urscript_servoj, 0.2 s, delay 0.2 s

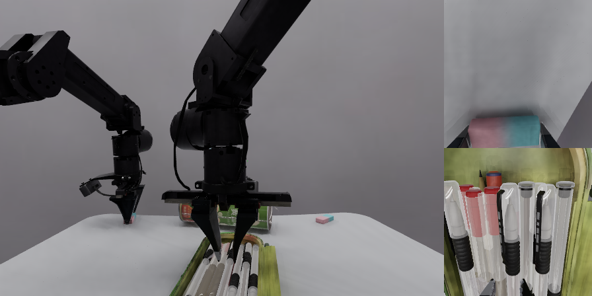R joints 47 128 89 -48 3 54, 289 -6 38, 0 0 -100, -15 -99 0, 18. L joints -7 159 145 -68 0 -108, 538 226 14, 7 -1 -100, 98 17 7, 47. Camera -28 -8 190, 100 2 -3, 2 -100 -1
servoj([0.8144, 2.2322, 1.5514, -0.8458, 0.0553, 0.9499]) # right
rq_move(204) # right
servoj([-0.1284, 2.7820, 2.5244, -1.1872, -0.0007, -1.8819]) # left
rq_move(119) # left

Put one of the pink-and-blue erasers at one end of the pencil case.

servoj([0.8114, 2.1880, 1.5806, -0.9138, 0.0547, 0.9384]) # right
rq_move(185) # right
servoj([-0.1303, 2.7570, 2.5989, -1.3002, 0.0024, -1.8619]) # left
rq_move(151) # left
